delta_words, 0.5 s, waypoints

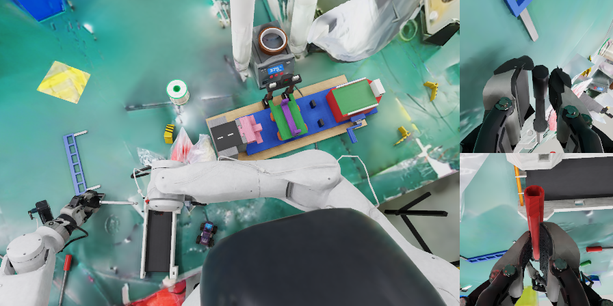R -205 930 67, -27 96 -7, -1 -7 -100, 6. L -423 996 87, 27 68 68, 3 -71 70, 14. Camera 1044, 0 98 22, 100 0 0

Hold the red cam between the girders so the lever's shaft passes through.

R left 12 up 2 near 2 tipnear 1 cw 1 close 6 L right 0 tipaway 0 close 14
